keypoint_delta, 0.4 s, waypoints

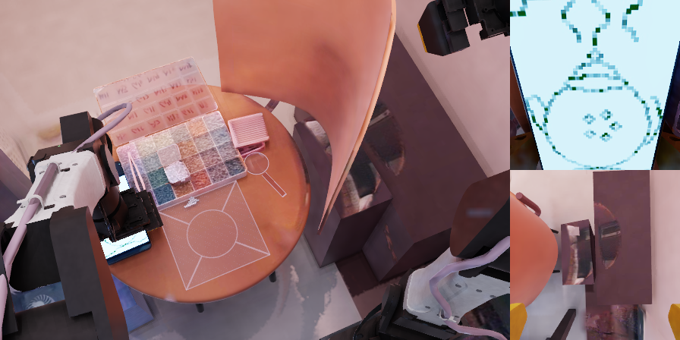R 260 484 433, -18 89 41, 93 3 36, 94. L -210 772 265, -1 100 0, 92 1 40, 75. Camera 785, 0 90 44, 100 0 0

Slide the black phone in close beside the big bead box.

R500500500500500500500500500 L507499502486499498517502512
